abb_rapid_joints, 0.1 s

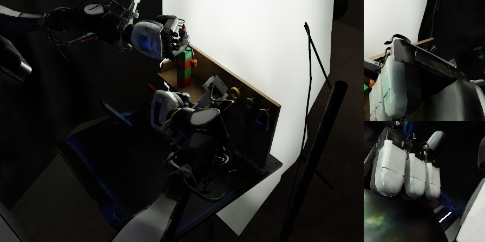R joints 1 -49 65 -117 57 -30, 468 -128 213, 41 8 -91, 18 -98 0, 43, tips 36 105 66, 38 36 73, 24 73 2, 39 70 -12, 51 69 -27. L joints -1 -65 76 101 -35 58, 596 62 323, 93 -3 -36, -3 -100 2, 17, tips 12 -96 85, 10 -53 86, 14 -77 23, 30 -77 13, 48 -76 3. Camera 55 -595 775, 47 58 -67, 77 -63 0
T_ROB_R: MoveAbsJ [0.8,-48.9,65.4,-116.9,57.5,-30.4], vmax, fine, tool0;
T_ROB_R: g_MoveTo 42.5;
T_ROB_R: Set_thumb [36.3,104.5,66.0];
T_ROB_R: Set_index [38.2,36.2,72.7];
T_ROB_R: Set_middle [23.8,72.7,2.4];
T_ROB_R: Set_ring [38.6,70.3,-11.7];
T_ROB_R: Set_little [51.5,68.6,-27.1];
T_ROB_L: MoveAbsJ [-1.4,-65.0,76.2,100.7,-35.2,58.3], vmax, fine, tool0;
T_ROB_L: g_MoveTo 16.7;
T_ROB_L: Set_thumb [12.1,-95.8,85.2];
T_ROB_L: Set_index [10.4,-52.7,85.7];
T_ROB_L: Set_middle [13.9,-77.0,23.3];
T_ROB_L: Set_ring [30.5,-76.7,13.0];
T_ROB_L: Set_little [48.3,-75.7,3.4];

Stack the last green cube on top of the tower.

T_ROB_R: g_MoveTo 48.3;
T_ROB_R: Set_thumb [36.3,104.2,66.0];
T_ROB_R: Set_index [38.3,36.5,72.7];
T_ROB_L: MoveAbsJ [-0.3,-65.3,76.8,98.7,-35.4,60.0], vmax, fine, tool0;
T_ROB_L: g_MoveTo 0.0;
T_ROB_L: Set_thumb [12.0,-95.9,85.3];
T_ROB_L: Set_index [10.4,-52.0,86.0];
